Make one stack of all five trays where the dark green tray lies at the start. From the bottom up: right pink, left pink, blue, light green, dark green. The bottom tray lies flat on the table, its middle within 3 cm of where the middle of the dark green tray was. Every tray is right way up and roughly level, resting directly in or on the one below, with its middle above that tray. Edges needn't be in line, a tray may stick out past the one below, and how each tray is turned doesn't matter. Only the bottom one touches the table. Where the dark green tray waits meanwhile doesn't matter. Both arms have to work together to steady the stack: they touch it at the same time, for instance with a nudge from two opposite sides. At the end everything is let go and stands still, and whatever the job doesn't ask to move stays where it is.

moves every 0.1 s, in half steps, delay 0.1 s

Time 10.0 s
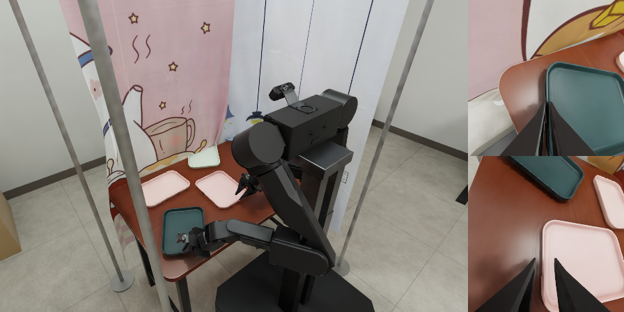C535 R501712481434571476440469574028e605698509 L452716410428569510483468593014e555676373

R514482555497528500500 L517486492497504494506
R515500556497528497500 L515468508497506497507
R512504559497528497500 L510458526496510498506
R512506562499528496500 L502468547492514500505e463506482
R514508563499530496500 L497482559492516500500e448520490
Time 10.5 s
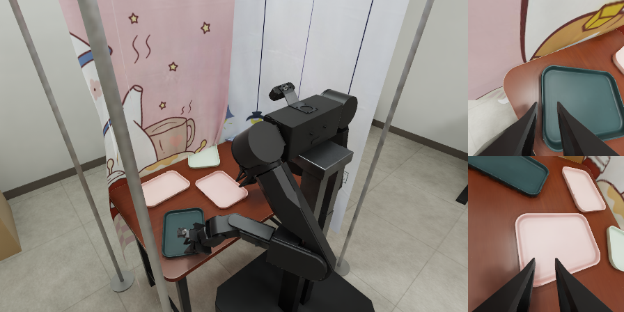C535 R501706495428569491459469586030e608698507 L453711411430571509485473595031e551674369

R512506567497532497500 L493496579496520498500
R513508572496534496500 L487500584494518500500
R513510545499522496500 L489500563500512500500
R509508540497522497500 L490504560499512499500
R508506554496530498500 L492508563490514498500
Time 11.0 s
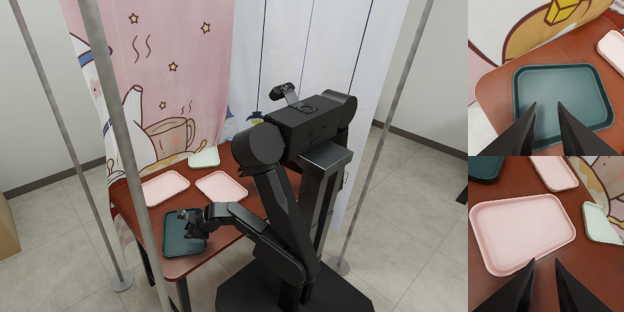C535 R502705511429570510481468593030e610698505 L452709424432572512497481598032e539680370

R506506543497522497500 L489506563499514501500
R507510544496520496500 L490512558496512498500
R505508560497526497500 L494518559489514497500
R506510554497522497500 L489514563496514498500
R504512558497520497500 L488512567494514500500
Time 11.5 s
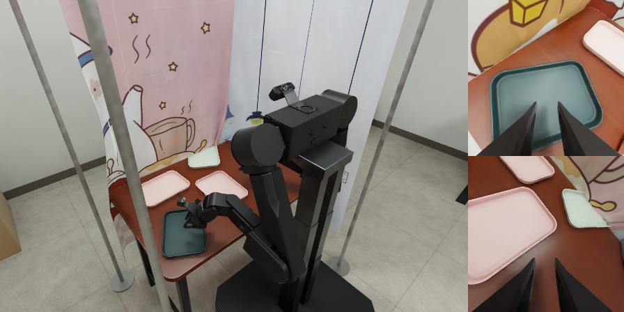C535 R503704523432570523501469595030e608699503 L450708438433573516508486599032e530687376

R502510571497522497500 L489514566487516498500
R501508577497524497500 L488514583490518498500
R501510577497522497500 L484510578490516501500e457530557
R503514575496518498500 L489516577490518498500
R504516580497518497500 L487516579490518501500
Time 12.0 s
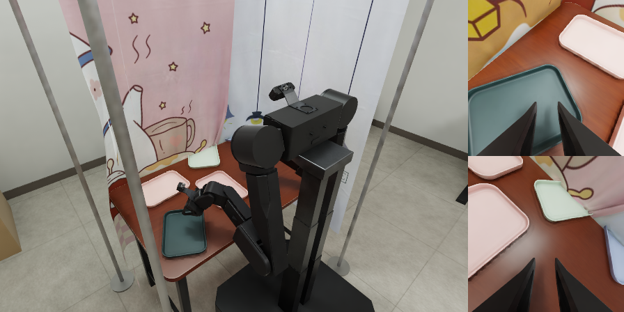C535 R503703540438570535517469593030e604699506 L447707454434573518521495598032e519694386

R506516551497512497500 L494514554493512501500
R507518550497510497500 L494514554493510498500
R508520563496510496500 L492514563489514499500
R507518585497512497500 L487510587490518501500
R507514558497508497500 L491510556493512501500
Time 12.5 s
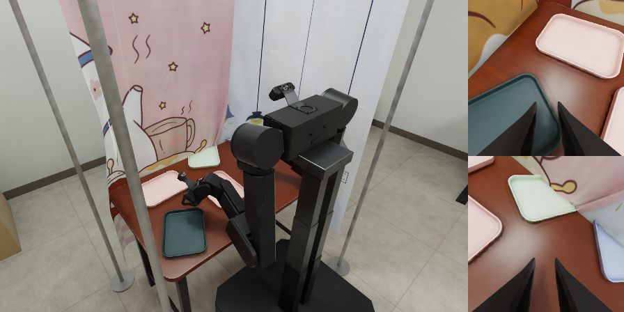C535 R502703554440570540526470592030e600698511 L444708469435573521533502594032e511698396

R515524556496506496500 L493514552493512501500
R516524569496506496500 L492516563489514502500
R518524592499508493500 L486510583487516504500e468510566
R515518565499506496500 L491508559493512501500e485508549
R517524558497504494500 L497514554494510500500
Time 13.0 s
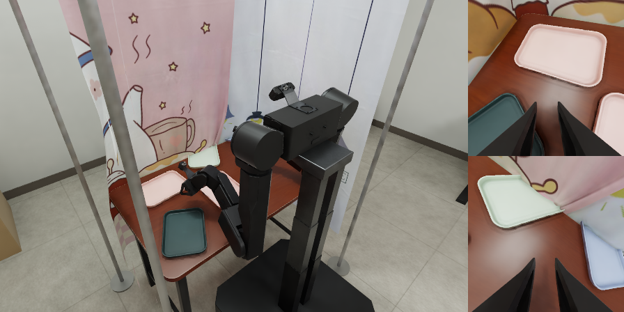C535 R501704567442569542531470590030e598696519 L441707482435572523543510590032e503699405

R513526566 L496516565490514501500
R518524592497504494500 L491512583489518502500
R519518566497504494500 L492504560494510500500
R519524561497504494500 L497510556493510501500
R515526567 L496514568490516504500
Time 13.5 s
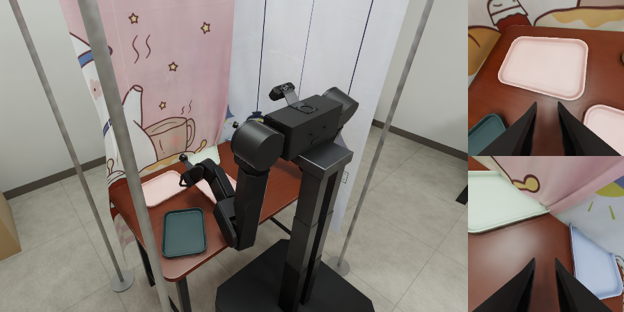C535 R500705582442569543531470590030e596692528 L438707495435572526552516584032e496700416

R519526590496504496500 L494510586490518504500e479496567
R523516568496506496500 L495506558493510501500e492498551
R524522557496506496500 L500514551494508500500
R515526556 L496514555491512502500
R520538568497502494500 L491510567490514504500
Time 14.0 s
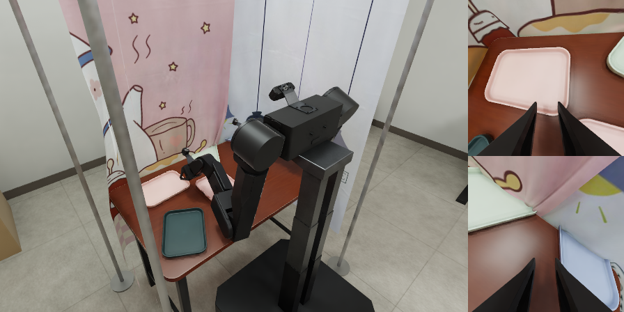C535 R500707594442569542531470590030e594688535 L437708509436572528560523577032e492699425

R522540566497504494500 L491504567493514504500
R523540544496504493500 L499510547494510503500
R523542525496504493500 L499522535494508500500
R520534520497502494500 L500526533494508500500
R519532518497502494500 L498524534494506500500
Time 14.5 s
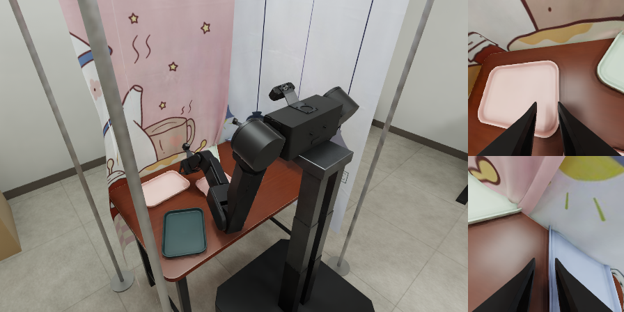C535 R500712604442569542531471590030e593685541 L434709519436570531565529570032e487697432

R520528520499504496500 L500520530496506501500
R520522517 L503516524
R521520511497502494500 L505518517
R518514511 L503518516
R519510512 L502522514
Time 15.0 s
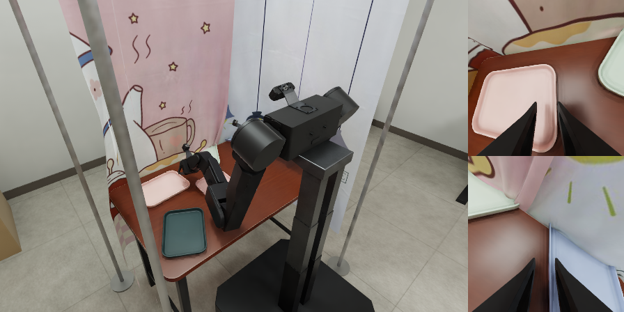C535 R500715605442570542531472591030e592684541 L432712522435569531566531568032e485696434

R519510512 L502522511
R518512511 L502520511
R515510508 L502514511
R508506503 L505510512
R504502502 L505506512
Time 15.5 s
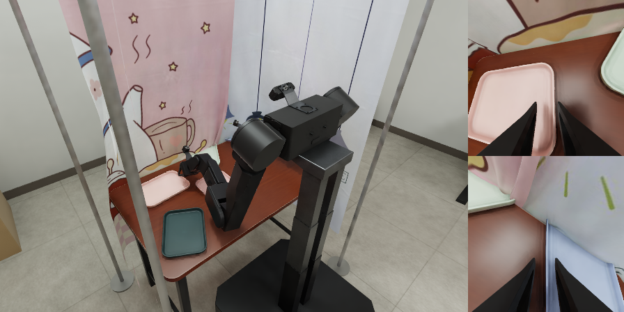C535 R501715606443571542532471590030e593684542 L431715522436570531567531567032e485696434

R503502500 L505504512
L505504512
L504504510
L503504506
L501502501
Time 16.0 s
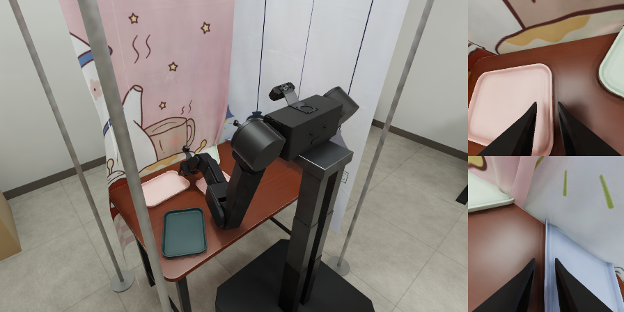C535 R502716606444571542532471590030e593684542 L432716524436570531567531567032e485696435

hold
hold
R501508501 L499506501
R500512503 L497512503500502500500
R500522508501502499496 L496524504499504499494
R497526511 L490530504499504499494
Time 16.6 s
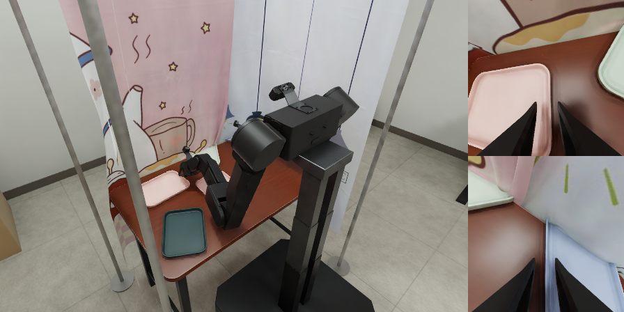C535 R502717607443571542532472590030e593684542 L432717524436570532568531567032e486696436

R497522508500502497495 L489526499497502500495
R494512508 L489518497
R490500504501500501475 L493508498499500501475
R490496501501500501476 L495502497499500501475
R490496498503500500490 L496500496499500501489
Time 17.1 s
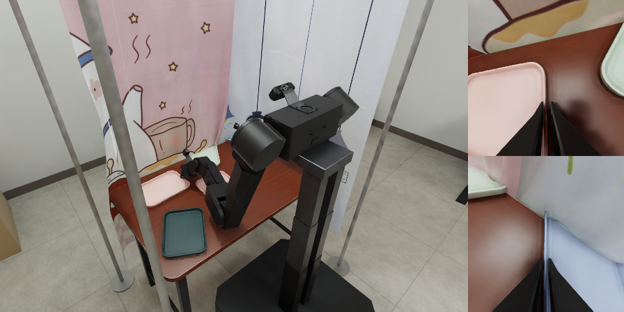C535 R502721608444571542532472590007e592683543 L431721526438571533570530565008e485696436

R490496498 L495500494
R490496498 L495498497
R493494498 L495498497
R496480498 L496490498
R497466500 L497482497
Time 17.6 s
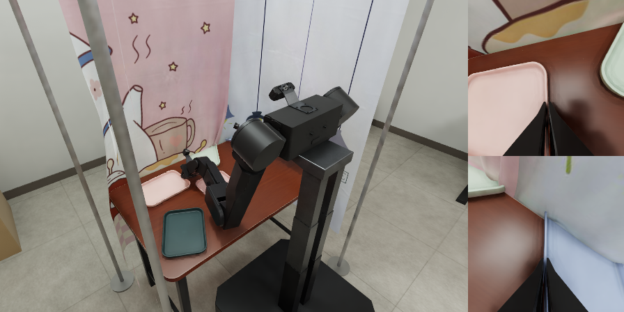C535 R503721609445571543533470590004e592683543 L431721526438571534570530565004e485696436

R502458493 L499462499
R504454483 L497446500
R504468486 L491444502504500504496
R505490490 L488452505505500506496
R509504495 L491464502504500504496
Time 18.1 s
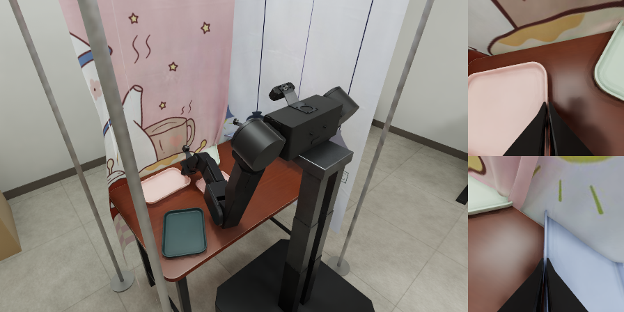C535 R502713607444570544532469589004e593684542 L432716526439572533570530565004e484695437

R507504496 L493476498
R506500500 L493480498
R504496502 L493484498
R504498502 L493484498
L493486498
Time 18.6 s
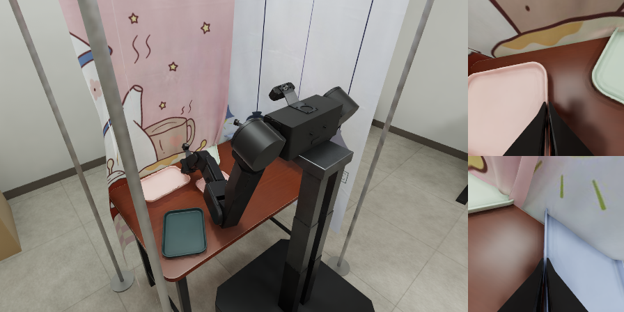C535 R502714606444570544532470590004e594684542 L432714526439572533570529565004e484695437

L493486498
L494488500
L497492500
L499496501
hold
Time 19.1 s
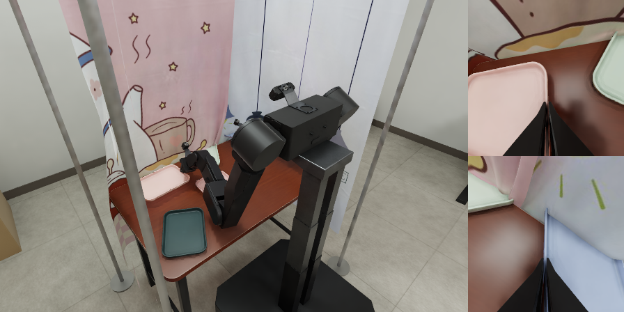C535 R503714606444570544532470590004e594684542 L431712526438571534570530565004e483695437

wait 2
L513500496500504500496
L526500493500508500496
L553502485500514500496
L576510477499520499496
L591522470497522497496
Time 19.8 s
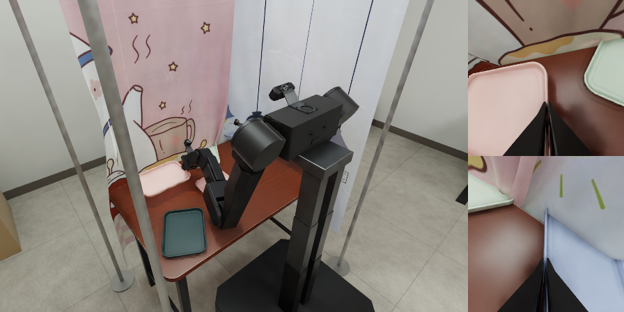C535 R503714606444570544533470590004e594684542 L435708526439569539573531561004e483696434

L567520475499514496496
L561510478500516497496
L571508477500520497496
L587514468499522496496
L568518474496516496496
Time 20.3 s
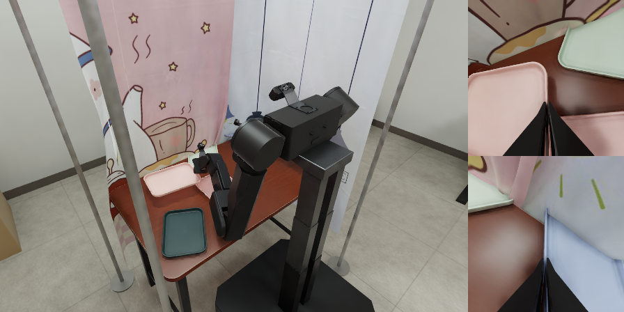C535 R503714606444570544533470590004e594684542 L450709521445569547582532549004e488698424

L562510476499516496496
L568508474500520497496
L585512466497524497496
L568518471496516496496
L559510476499514496496
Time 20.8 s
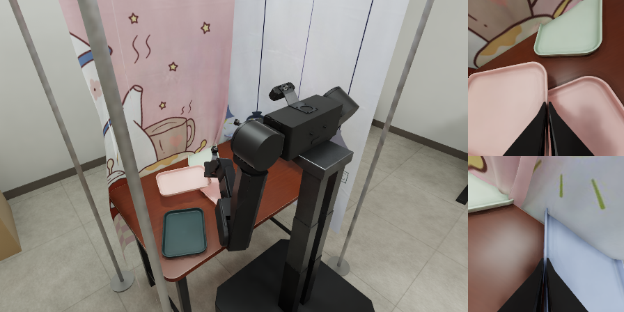C535 R503714606444570544533470590004e594684541 L465710516453569555588532534004e491698414

L561506478500516497496
R501498486500498500496 L572512470499520496496
R502494472499494501496 L574514469497520494496
R500486446500490500496 L574510466497522494496
R501478435503490500496 L580508466499524496496
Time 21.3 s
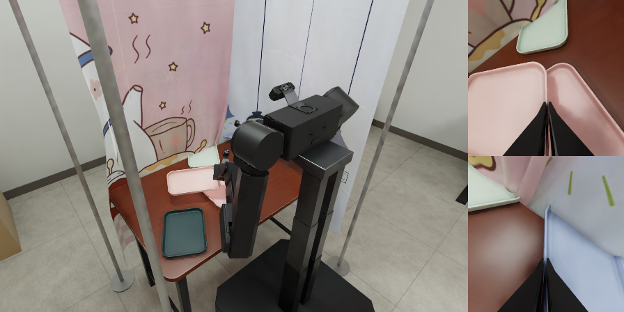C535 R504715602444572541530471591004e595685540 L478710512462569561592532521004e493698407

R493476447504490504496 L562510471497516497496e522496462
R492476446501488504496 L564512470497516497496
R494476436501488501496 L571508468499520496496
R494478449503490503496 L562508471497518494496
R493482442503490503496 L561508469497516494496
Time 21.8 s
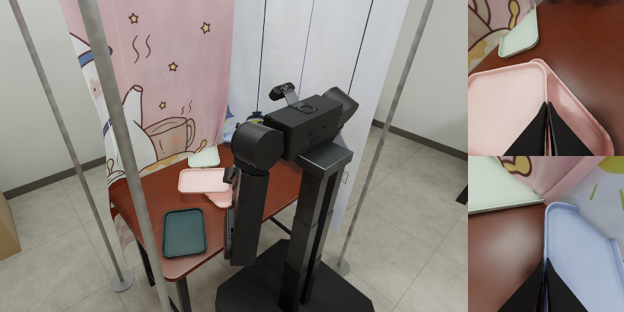C535 R505712590441572537524471593004e600688535 L491710508472569566594533506004e495697400

R494480433503488503496 L570506470499520496496
R492482443501490504496 L562508471499518496496
R490486444500490503496 L553510469497514497496
R488484441501488501496 L553506472497516497496
R484482428501486504496 L554516473497516494496
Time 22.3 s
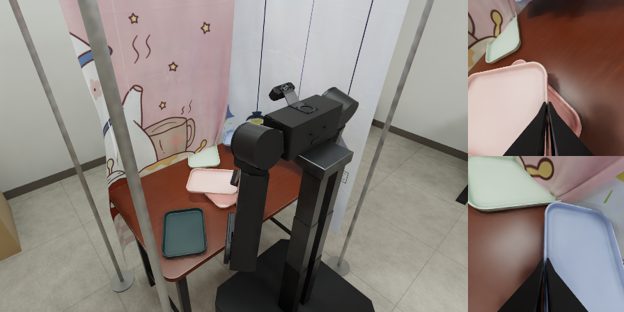C535 R506709578439572533517471594004e604691529 L503710502482569570594533492004e495695394

R486486424501486504496 L544526477497510494496
R486486427500486503496 L529530482495504497496
R483486427500484503496 L524532484495502497496
R479484425500484506496 L516530488495500497496
R479488422500484506496 L515530487493500495496
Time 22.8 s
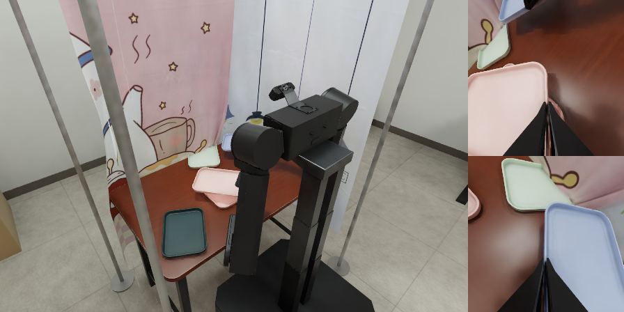C535 R506708564436572528507470595004e608692525 L509712501487568572593533486004e495694391

R476490419498484504496 L513524488493500495519
R476490422500486503496 L513520488493500495520
R476488425500486506496 L518506484496500496519
R477490424501484504496 L521490481496500496506
R479492425500484503496 L514476468496494493507
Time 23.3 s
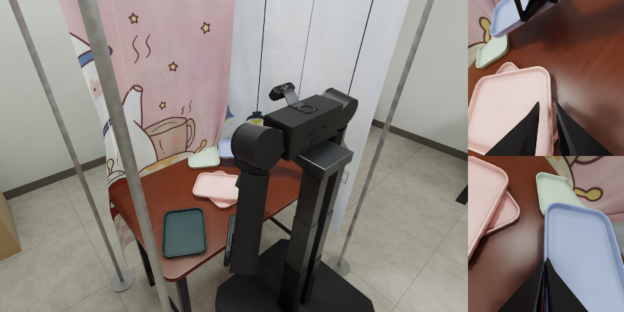C535 R504708548433572519496470595004e608694520 L509712500486569571593533486025e495694391

R476488425500484503496 L506460462498488491506
R477488427501486504496 L489474451498482489505
R477488427500486506496 L472488450499476487500
R479490420498484504496 L458506441495472488500
R475490415500482503496 L458508441496470487500
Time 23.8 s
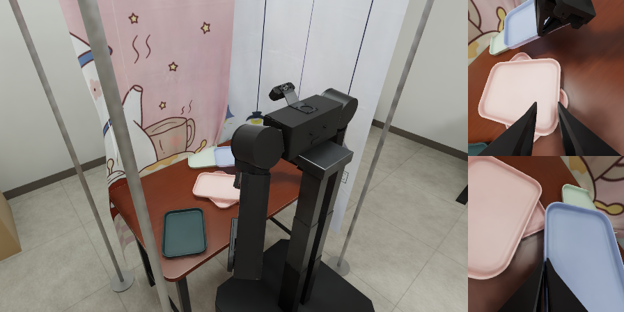C535 R502708534432572512485470594004e608696516 L505705493481570569596529497031e498692385

R475488412501482504496 L454508439498470486500
R475488412500482506496 L454510439498470486500
R478488412498482504496 L451510439498470489500
R478488415498482504496 L454510442499470487500
R475486415500482506496 L451510439498470489500
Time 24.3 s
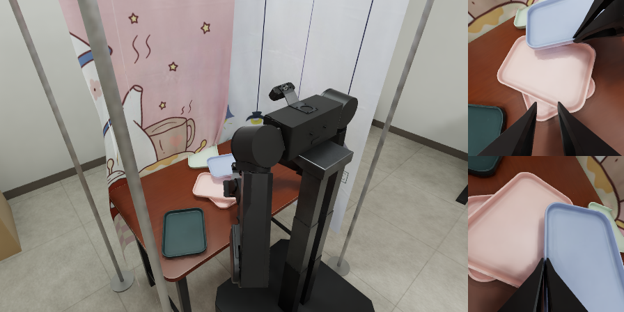C535 R498709513431572501470471591004e605698511 L490705480469571563595518526031e502686373

R475488415500482503496 L451510439498470489500
R476486414498482504496 L454508439501468489500e533472459
R475484415500482506496 L454508439501468489500e536474462
R479488422498484504496 L459510440501470489500
R477486427498486504496 L463510444502472490500
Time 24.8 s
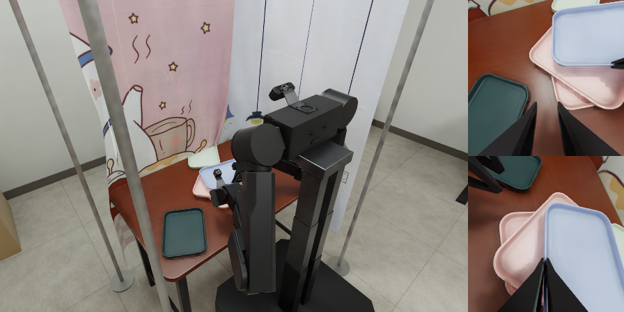C535 R495709495432572490457471585004e601699507 L476705467459572555586509551031e505680364

R480496445500490503496 L469512442503472489500
R483506454500492503496 L471512440502470490500
R489512472 L471512438501470489500
R490514480 L474512440503470489500
R489508488 L477512435503468492500
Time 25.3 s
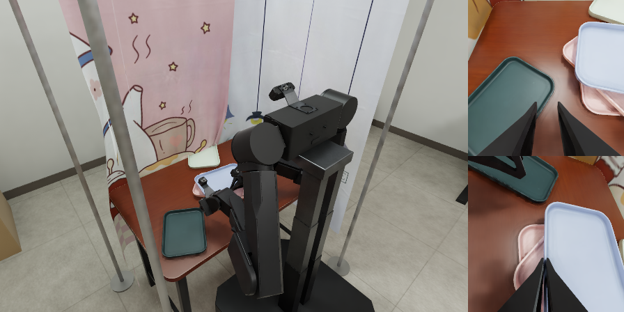C535 R493710486432572486452470582004e598700504 L465705456451572548571501571031e510675359

R491504490 L484516434503468489500
R492500491499500501519 L487516431505468488500
R492496491499500501519 L484514431505466490500
R496484490499500501518 L488514427505466490500e570484491
R501470489499500501506 L494516430508466491500e574484496
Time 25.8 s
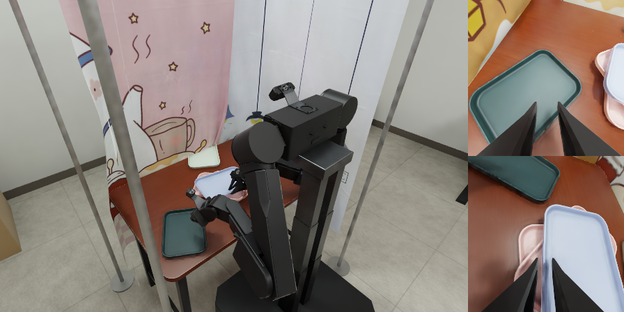C535 R493712486432572486451470582022e598700504 L458706442443572540549491587031e519672355

R494452500498502504508 L493518423506464492500
R485438513498504507506 L496520423505466490500
R468448534498506507500 L493520420505464493500
R458462549501508507500 L494520422506464492500
R453476558503510506500 L495524419505464490500
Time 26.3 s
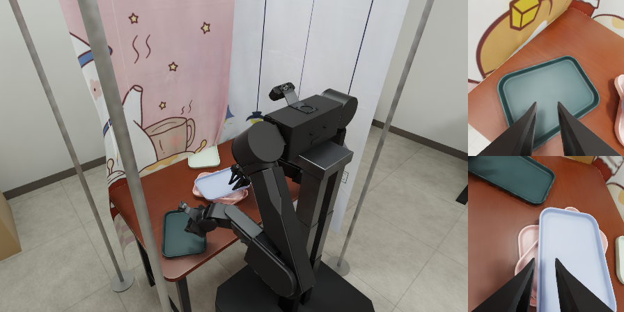C535 R494706487433573486452473584030e597700504 L453705430436570532526481595031e531670355

R456490553500510503500 L493526417502464493500
R458494551499510501500 L496528418505464493500
R455492551499510501500 L497528419506464492500
R453492553500510503500 L494536422503466495500
R453492553500508503500 L492548437504470496500e537516532
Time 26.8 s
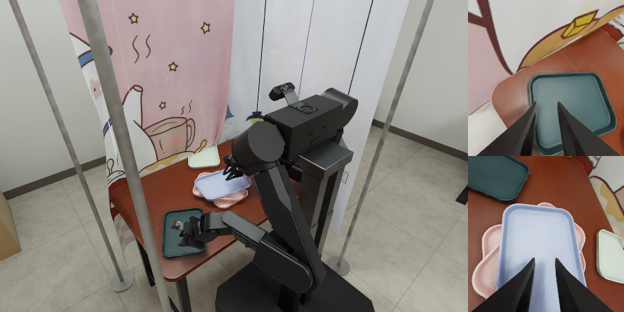C535 R486704502431572493460470587030e590699510 L449707415430569519498472596031e541670359

R455496551499508501500 L498558459502480493500e524520530
R455496551499510501500 L497558484502488493500
R456498550499510501500 L502540493500496494500
R456498550500508503500e466486531 L509528492499498493500
R453502558500510503500e464484535 L512520492499496493500
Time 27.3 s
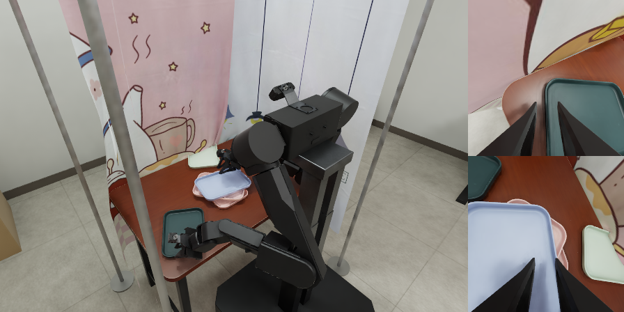C535 R477704516430572498467471590030e584697517 L445714407428568511485470594031e544673363

R453506564501510499500 L510518491500498494500
R468508545501508499500 L509516495
R466508546500508500500 L510516491
R460512552500510500500 L510514491
R463506549501510499500 L507508493
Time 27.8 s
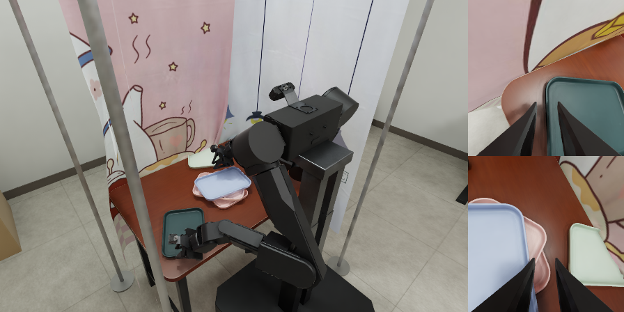C535 R470707529430571502474471592030e578694523 L446715407429569511485470594031e544673363

R462504542503508500500 L504506496
R458508537501506501500 L503502497
R462508539500506500500
R466508534
R471512521500504500500
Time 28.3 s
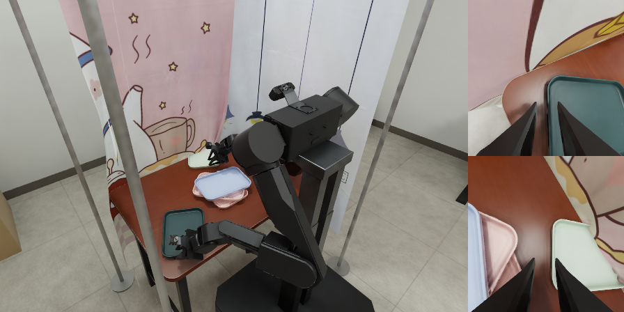C535 R465710540431572507479471593030e574691527 L446716407429570511484470594031e544673364

R475514514
R475508509e481488515
R477502507e484488515
R481502503
R484506501
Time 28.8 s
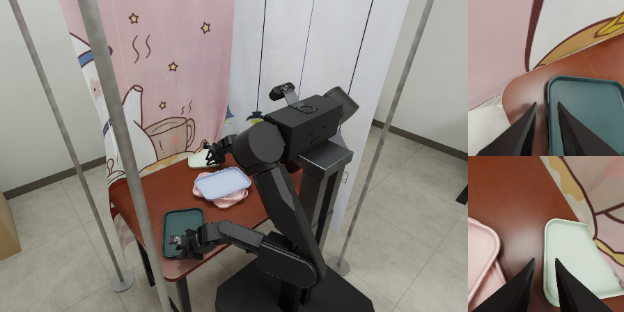C535 R461713545430571509482471594030e571689530 L446716407429570511484470594031e544673364

R487510501
R486508502
R484506503
R486500502
R490496501
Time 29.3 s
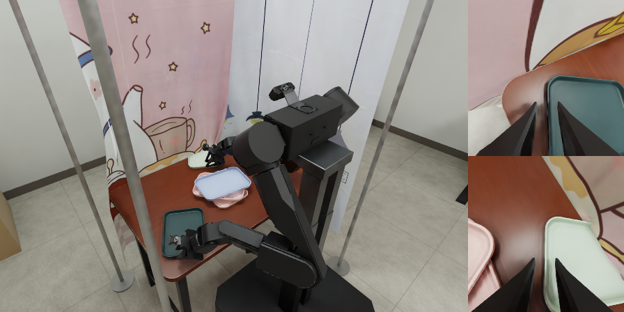C535 R460717545430571508482472594030e570688531 L446716407429570511484470594032e544673364

R489492499
R489492499
R487492498
R487492498
R492494500
R495496497
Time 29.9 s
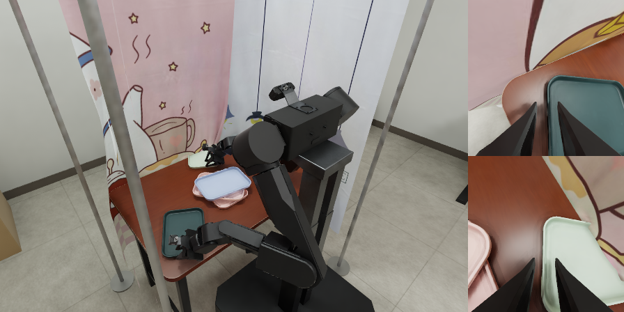C535 R460717546431572509482471594030e570688531 L446716407429570511484470594032e544673364

R496498496
R496498496
R496498496
R497498497
hold
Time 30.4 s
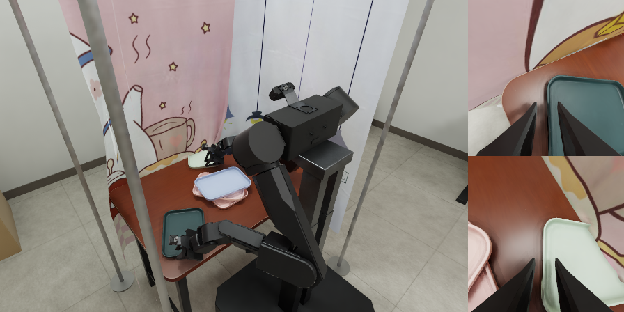C535 R459716546431571509482471594030e569688531 L446716407429570511484469594032e544673364

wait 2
R496504501 L499506501
R494510503 L497510503
R492520500500502500495 L497520505499498499494
R490526501500502500495 L492528509499498499494
R493524495499500499495 L494526511500500500495
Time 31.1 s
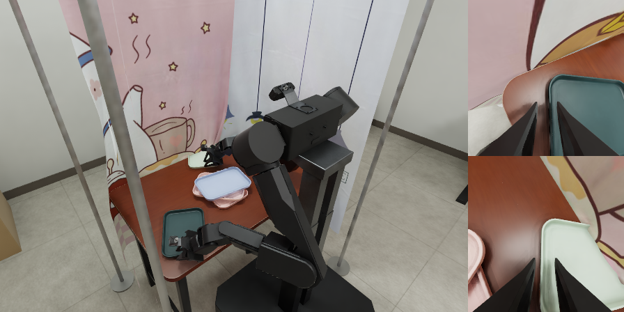C535 R457718546430571510483470594027e568688531 L447718407430571510484470594028e544673364

R497518500 L489518512
R499508501500500500475 L492510509501500501475
R499502501500500500476 L494506511500500500475
R499500499500500500490 L494504508500500500489
Re501494510 L492502509
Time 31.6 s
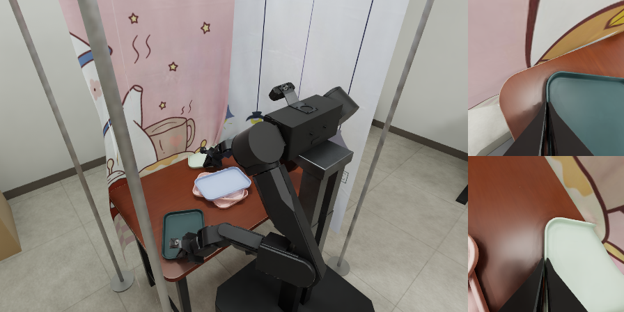C535 R457721546430571510483470594004e567687531 L446720407430571509483471594004e544674365

Re501494513 L492502509
L492500509
R504484504 L494490508
R504470502 L496480504
R507460493 L497452503
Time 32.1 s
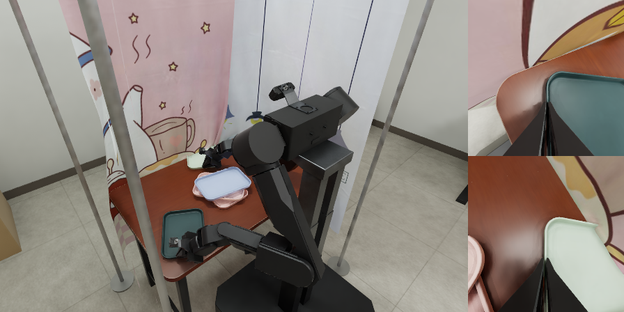C535 R456720544431572509482471594004e566687531 L446720408430571509483471594004e543675365

R510458491 L497436503
R510472491 L493436504501502507497
R510490496 L489438502501504507497
R513506499 L493446498
R513510499 L492446497498502507497
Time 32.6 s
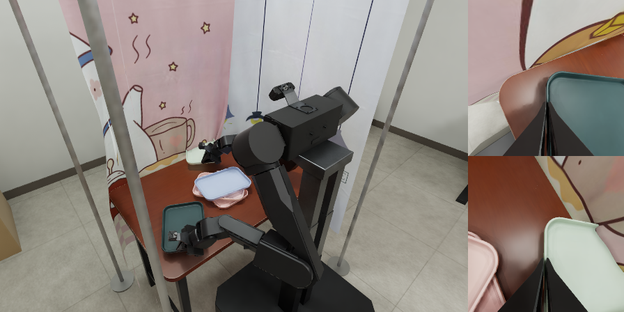C535 R455712543429570510482469593004e567687531 L447712409432572510481469593004e542675364

R511508501 L496454496498502507497e500494494
R510506502 L499462496
L497466494
L499468499
L497468497
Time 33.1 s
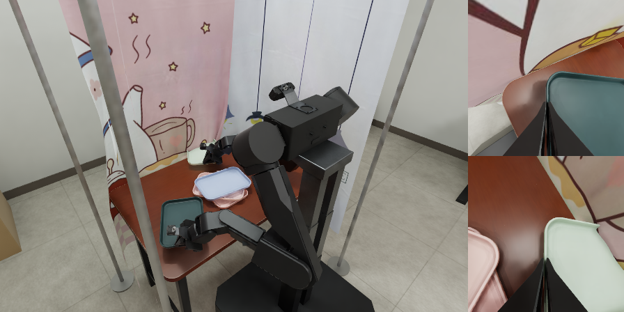C535 R457713543429570509482470594004e568687532 L446706409431572510482469593004e541675364

Re501494510 L496466496
Re501494510 L496466496497502505497
L496472496497502505497
L497480497
R496498498 L499486496e504496499
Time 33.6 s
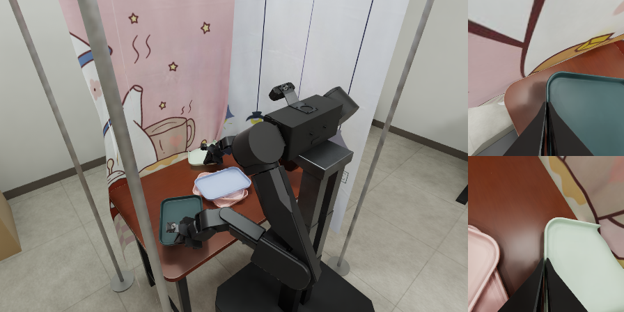C535 R458714543430571509483471594004e569687532 L446703409430571510482469594004e540675363

R496498498 L499486496e504498499
L497486494
L499486496
L500488497
L501494499
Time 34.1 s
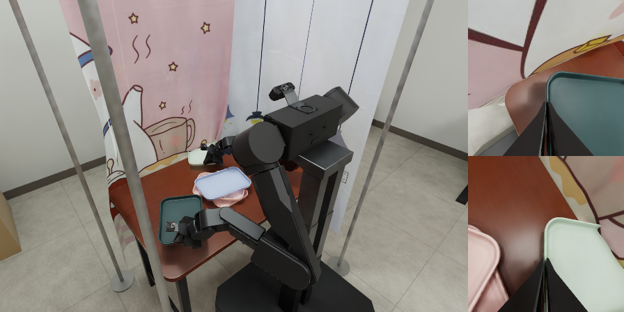C535 R458714543430571509482471594004e569687532 L445702409430570510483470594004e541674363

L503498497
hold
hold
hold
hold
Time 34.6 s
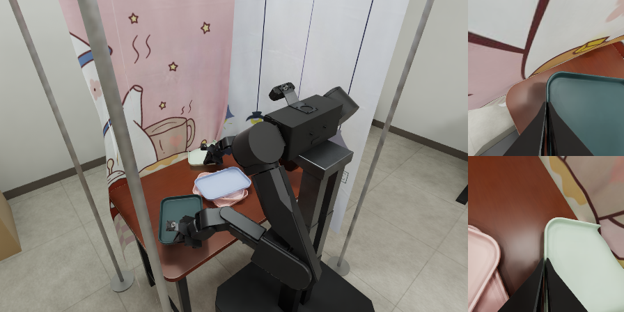C535 R458714543430571509482471594004e569687532 L446701409430570510483470594004e541674363

R506492492500496500496
R511484482
R520472466500492503496
R529468455500488503496
R539476451500488500496
R541482450500488500496
